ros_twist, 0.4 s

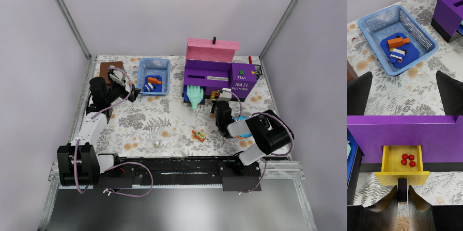R 356 -221 73, 96 -9 -27, -9 -100 0, 12. L 360 224 211, 81 -55 -21, -56 -83 0, 92. Camera -193 41 940, 47 -2 -88, -1 -100 2

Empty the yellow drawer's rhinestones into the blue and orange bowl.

right_twist: {linear: {x: -0.103, y: -0.001, z: -0.010}, angular: {x: -0.03, y: 0.05, z: -0.03}}
right_gripper: {position: 0.000}
left_twist: {linear: {x: 0.000, y: 0.000, z: 0.000}, angular: {x: 0.00, y: 0.00, z: 0.00}}
left_gripper: {position: 0.092}
